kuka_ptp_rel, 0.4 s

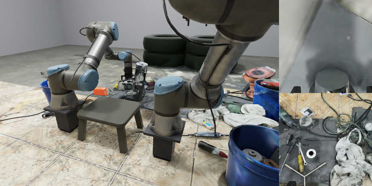R joints -72 -53 -111 -77 83 15, 373 -356 586, 51 1 -86, 2 -100 0, 87. L joints -83 -149 -67 -70 85 -21, 723 231 31, -23 -13 -97, 48 -88 0, 78. Camera -655 -435 620, 85 34 -40, 37 -93 0

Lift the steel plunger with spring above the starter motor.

L: PTP_REL {A1 0.07, A2 1.55, A3 0.59, A4 -2.11, A5 0.02, A6 0.06}
L: GRIP(78.3)
